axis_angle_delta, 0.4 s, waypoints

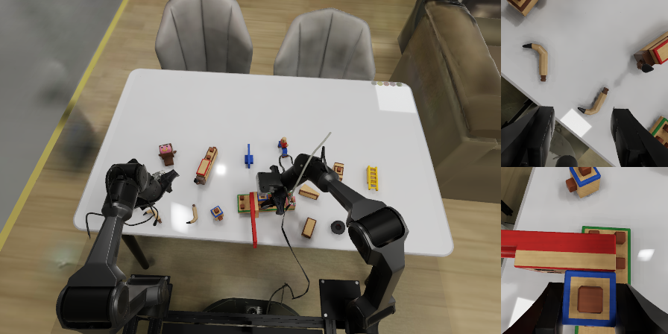R 300 -4 88, -10 50 -86, 99 17 -1, 31. L 247 297 177, 26 1 -97, 66 -73 17, 41. Camera -101 13 960, 51 4 -86, 7 -100 0

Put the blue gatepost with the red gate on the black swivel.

right position: 0.1 0.1 -0.8; rotation: -0.19 -0.96 -0.21 0.4; gripper: 0.0
left position: 0.0 0.0 0.0; rotation: -0.21 0.95 -0.22 0.1; gripper: 4.2
